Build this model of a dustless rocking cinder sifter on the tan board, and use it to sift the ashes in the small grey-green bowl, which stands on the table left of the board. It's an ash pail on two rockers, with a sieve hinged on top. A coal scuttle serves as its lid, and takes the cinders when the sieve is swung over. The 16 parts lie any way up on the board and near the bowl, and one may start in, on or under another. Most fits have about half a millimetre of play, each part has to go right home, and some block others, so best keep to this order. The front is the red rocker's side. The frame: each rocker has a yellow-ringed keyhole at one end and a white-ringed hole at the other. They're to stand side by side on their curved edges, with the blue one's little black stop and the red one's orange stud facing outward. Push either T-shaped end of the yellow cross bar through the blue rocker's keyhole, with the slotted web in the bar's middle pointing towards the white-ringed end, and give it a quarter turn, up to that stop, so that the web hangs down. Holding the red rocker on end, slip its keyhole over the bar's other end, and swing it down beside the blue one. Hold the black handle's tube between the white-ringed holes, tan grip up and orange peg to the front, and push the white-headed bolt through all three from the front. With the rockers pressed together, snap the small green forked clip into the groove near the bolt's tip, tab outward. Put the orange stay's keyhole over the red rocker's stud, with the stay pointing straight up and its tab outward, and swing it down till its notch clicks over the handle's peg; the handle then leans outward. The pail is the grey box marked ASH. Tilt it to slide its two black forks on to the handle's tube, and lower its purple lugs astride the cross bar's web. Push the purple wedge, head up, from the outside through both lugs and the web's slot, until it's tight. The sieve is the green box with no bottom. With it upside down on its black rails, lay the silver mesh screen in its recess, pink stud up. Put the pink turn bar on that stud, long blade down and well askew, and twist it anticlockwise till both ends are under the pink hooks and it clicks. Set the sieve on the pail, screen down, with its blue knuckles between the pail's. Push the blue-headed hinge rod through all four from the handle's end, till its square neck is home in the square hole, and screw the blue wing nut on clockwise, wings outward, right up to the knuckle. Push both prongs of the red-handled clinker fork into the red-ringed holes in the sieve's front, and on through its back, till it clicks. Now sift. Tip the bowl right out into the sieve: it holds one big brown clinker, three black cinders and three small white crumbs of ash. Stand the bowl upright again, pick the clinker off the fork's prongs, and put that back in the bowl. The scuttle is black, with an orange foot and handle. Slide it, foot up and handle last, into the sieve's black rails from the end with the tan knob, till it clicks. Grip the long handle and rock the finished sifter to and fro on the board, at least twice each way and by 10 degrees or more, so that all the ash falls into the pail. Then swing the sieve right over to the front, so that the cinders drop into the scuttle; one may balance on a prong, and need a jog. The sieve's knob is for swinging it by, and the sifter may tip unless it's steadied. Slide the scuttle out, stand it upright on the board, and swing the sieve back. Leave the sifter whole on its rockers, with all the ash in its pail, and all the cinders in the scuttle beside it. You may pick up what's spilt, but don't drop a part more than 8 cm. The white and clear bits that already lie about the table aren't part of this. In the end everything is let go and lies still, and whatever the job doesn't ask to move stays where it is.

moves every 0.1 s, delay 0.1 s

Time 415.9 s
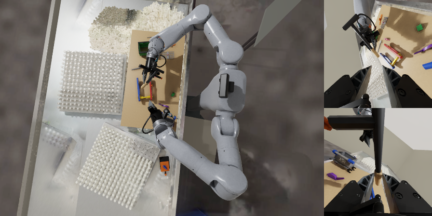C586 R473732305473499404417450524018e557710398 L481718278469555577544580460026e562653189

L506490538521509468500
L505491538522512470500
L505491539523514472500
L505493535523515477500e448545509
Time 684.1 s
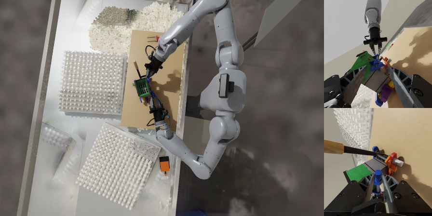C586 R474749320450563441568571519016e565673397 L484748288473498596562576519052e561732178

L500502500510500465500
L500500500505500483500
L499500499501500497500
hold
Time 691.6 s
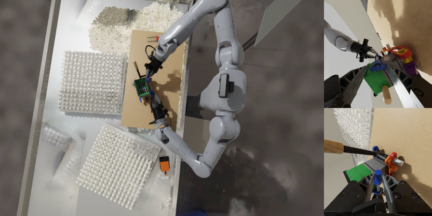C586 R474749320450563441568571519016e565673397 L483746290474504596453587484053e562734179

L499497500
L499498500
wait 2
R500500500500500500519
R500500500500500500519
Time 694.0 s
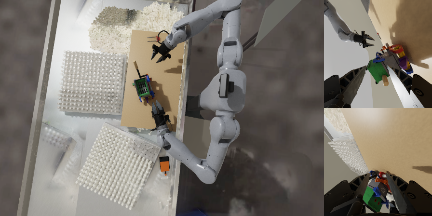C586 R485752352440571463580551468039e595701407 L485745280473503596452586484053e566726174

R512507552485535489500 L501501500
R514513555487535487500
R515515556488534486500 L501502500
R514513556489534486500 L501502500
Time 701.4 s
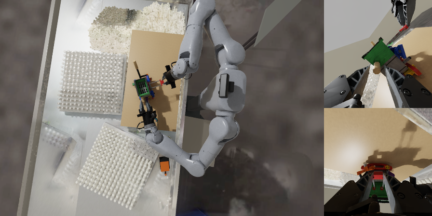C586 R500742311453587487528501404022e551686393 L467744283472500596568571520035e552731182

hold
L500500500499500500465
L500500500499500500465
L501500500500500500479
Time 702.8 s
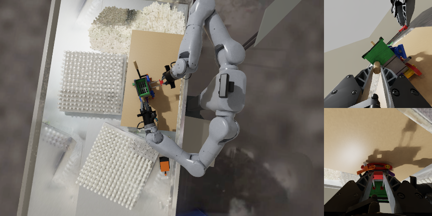C586 R498742311452587487527501404022e551686393 L466744283471501596568571520017e552731182

R498501499e500495499
Re501495499
hold
hold
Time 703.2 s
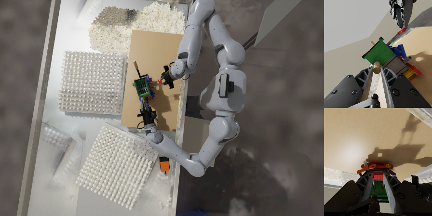C586 R497742311452587488527501404022e550685392 L466744283471501596568571520017e552731182

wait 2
R498500500
R497499499
R496499499
R496500499e498490496
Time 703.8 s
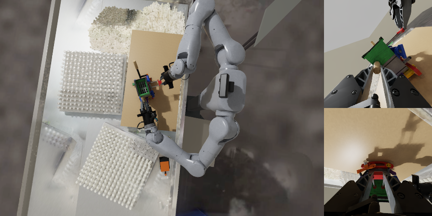C586 R496742311452587488527501404022e550684392 L466744283471501596568571520017e552731182

R495500498e498489495
R494498499
R496499499
R498499500
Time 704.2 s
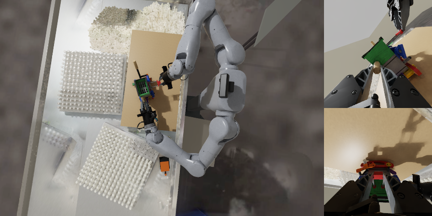C586 R495742310452587488527501404022e550682391 L466744283471501596568571520017e552731182

hold
hold
R493499498
R486499496
R483500495
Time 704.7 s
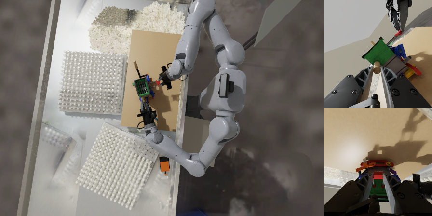C586 R493742309452587488527501404022e549682390 L466744283471501596568571520017e552731182

R483500495
R483500495500500499490
R483500495e492494490
R484501495e493494491
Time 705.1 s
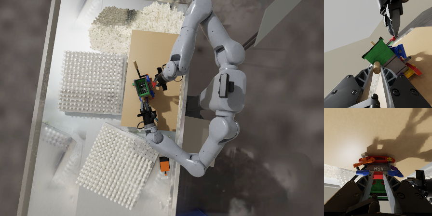C586 R486742307453587487527500404022e545681387 L466744283471501596568571520017e552731182

R485500496
R491500497
R496500499
hold
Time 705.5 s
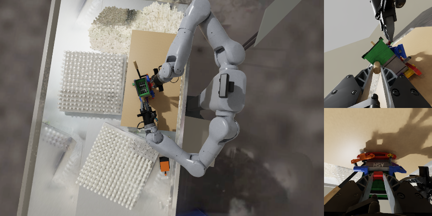C586 R482742306453587487527501404022e543680384 L466744283471501596568571520017e552731182

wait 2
R498500500
R497500499
R496500499
R496500499
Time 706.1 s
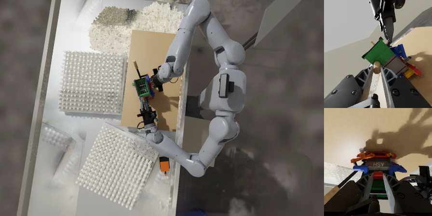C586 R481742306453587487527501404022e543680384 L467744283471501596568571520017e552731182

R496500499
R495500499
R495500498
R495500498
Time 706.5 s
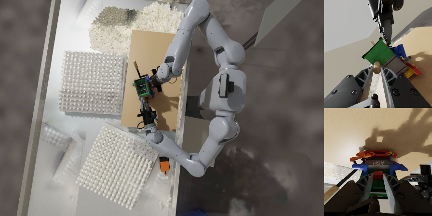C586 R479742305453587487527501404022e542680383 L466744283471501596568571520017e552731182

R496500499
R498501500
hold
L502500501
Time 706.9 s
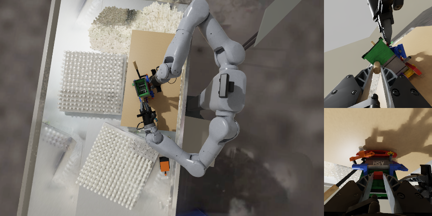C586 R479742305453587487527501404022e541680383 L466744282471501596568571520017e552731182

L502500501
L502500501
L502500501
L502500501
L502500501
L502500501
L502500501
L502500501
L502500501
R499500500499501500519 L502500501500501500518
R499500500499501500519 L502500501500501500518
R499500500500501500515 L500500501500500500514
L497501500
L497501499
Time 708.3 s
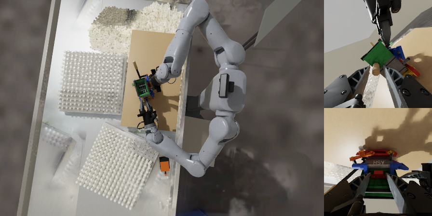C586 R478742305453587488526501404039e541680382 L467744283472500596568571519033e552731181

L497501499
L497501499
L497501499
L497501498
L497501498
L497501499
L497501499
L498501499
L498501498
L498501498
L498501499
L498501499
L498501498
L498501498
L498501499
R504493501 L501501489500499499540
R508486503 L504501478500499499540
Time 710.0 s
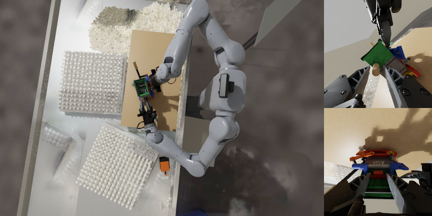C586 R478742305453587488526501403039e541680382 L467744283472500596568571520040e553730181

R508482503 L509499464494496495536
R507483503 L514495456488492491517
R504489502 L520495454481487484506
R501495502 L524499456476484479500
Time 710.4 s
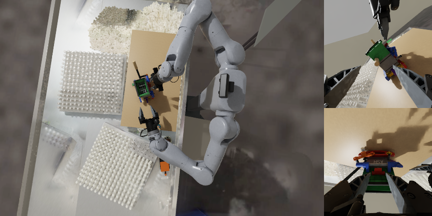C586 R482736306453587488526500403039e543678384 L472742269465513593574565518081e561717173

L527503457473484478500
L526506457473483478500
L525508458474483478500
L525511458474483479500
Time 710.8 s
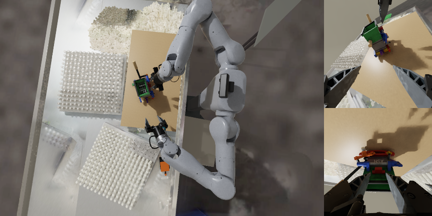C586 R482736306453587488526500403039e544677384 L482746252458558570589543518081e574692168

L524515459475483479500
L524518460476484479500
L524525461476483478500
L524529464476483477500
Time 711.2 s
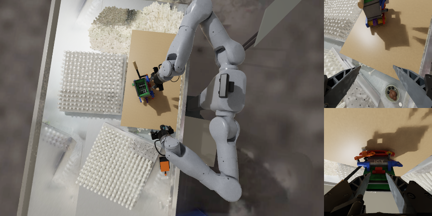C586 R482736306453587488526501403039e544677384 L493754233469590531593522529081e576686169

L525534467478483477500
L526541463476481475500e449402542
L527547457471483474500e434398556
L526550459471485475500e423428563
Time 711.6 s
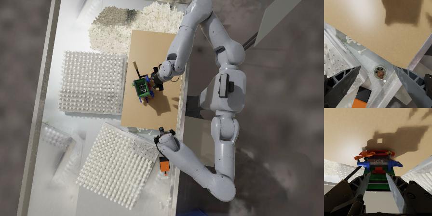C586 R482736306453587488526501403039e544677384 L502765222491600504588506546081e565679174

L519541469478490482500e437465551
L511527479486496489500
L504511491494498496500
L500503496e494498506
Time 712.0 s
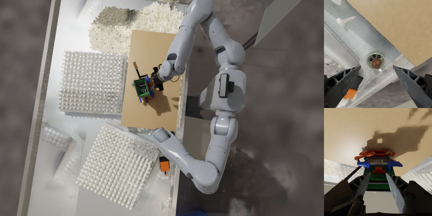C586 R482736306453587488526501403039e544677384 L509778212514597480582500557081e545663190

L498500499e498496505
L498499497
L498499498
L498499498
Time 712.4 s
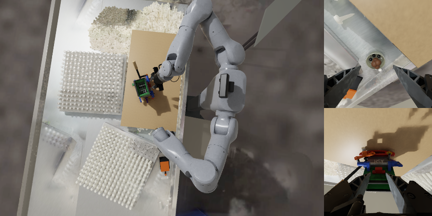C586 R482736306453587488526501403039e544677384 L509779211515597479582500557081e543663191

L498499498
L498499498
L498499498
L498499498
L498499498
L498499499
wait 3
L500510498
L500520497500500499500
L504524496e484502513
L504523496e483498517
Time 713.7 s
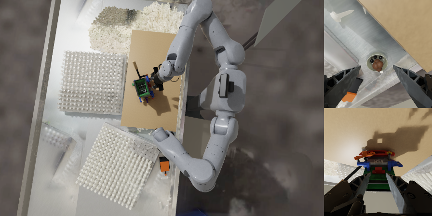C586 R482736306453587488526501403039e544677384 L508783211514597479582500557082e541665192

L504517493
L504513495
L503507498e493497510
L502503500e495494510
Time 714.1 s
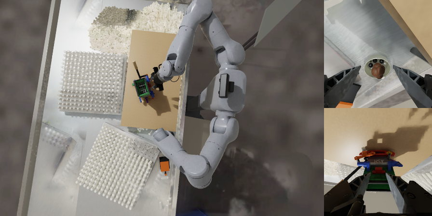C586 R482736306453587488526501403039e544677384 L509789209515597479582500557082e537665195

L501500498
hold
L501500499500500500460
L500500500500500500460
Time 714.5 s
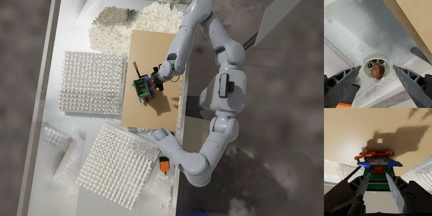C586 R482736306453587488526501403039e544677384 L509790209515597479582500557075e536664198

L500500500500500500460
L501501500500500500460
L501501500501500500460
L501500501501500500460
